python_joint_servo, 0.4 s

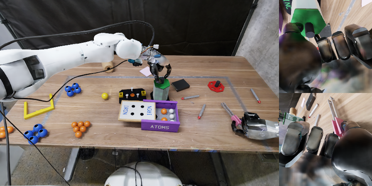R joints -60 -79 -39 -68 -121 -29 -63, 419 -440 18, 85 14 -50, 22 -97 11, 14, tips -18 -149 237, -19 -175 239, -3 -138 146, 20 -138 142, 36 -148 131. L joints -10 30 81 -79 20 -12 -23, 578 -80 146, -11 -14 -99, 77 -63 0, 35, tips -30 145 230, -31 187 230, -6 148 137, 11 154 131, 27 162 117. Camera 30 23 631, 68 1 -73, 1 -100 -1
right.servo_j([-1.040, -1.386, -0.679, -1.192, -2.117, -0.506, -1.101])
right.gripper.move(0.014)
right.move_thumb(-0.018, -0.149, 0.237)
right.move_index(-0.019, -0.175, 0.239)
right.move_middle(-0.003, -0.138, 0.146)
right.move_ring(0.020, -0.138, 0.142)
right.move_little(0.036, -0.148, 0.131)
left.servo_j([-0.175, 0.530, 1.409, -1.378, 0.349, -0.209, -0.402])
left.gripper.move(0.035)
left.move_thumb(-0.030, 0.145, 0.230)
left.move_index(-0.031, 0.187, 0.230)
left.move_middle(-0.006, 0.148, 0.137)
left.move_ring(0.011, 0.154, 0.131)
left.move_little(0.027, 0.162, 0.117)

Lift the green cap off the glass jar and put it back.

right.gripper.move(0.002)
left.servo_j([-0.173, 0.529, 1.411, -1.373, 0.351, -0.212, -0.397])
left.gripper.move(0.002)
left.move_thumb(-0.027, 0.153, 0.227)
left.move_index(-0.029, 0.179, 0.227)
left.move_ring(0.011, 0.154, 0.130)
